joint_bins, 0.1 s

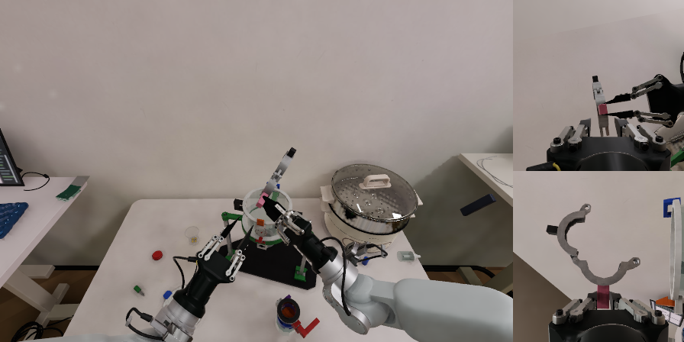R joints 5 33 -79 110 158 11 -55, 485 -18 416, 57 71 40, 23 33 -92, 18. L joints 19 -32 64 -126 -7 -5 -55, 430 29 399, 80 -53 28, -34 -78 -52, 35. Camera 100 -9 833, 76 2 -65, 2 -100 -1

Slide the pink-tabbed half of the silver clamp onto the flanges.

118 129 138 127 124 127 130 0 128 128 127 126 125 129 127 99
